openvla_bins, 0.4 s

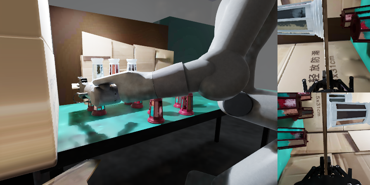R 10 -84 990, -90 9 -43, 0 -98 -19, 5. L -264 -24 676, -63 -14 77, 0 98 18, 4. Camera 252, 0 -98 -19

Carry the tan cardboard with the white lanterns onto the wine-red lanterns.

128 108 124 128 128 128 0 128 108 124 128 128 128 0
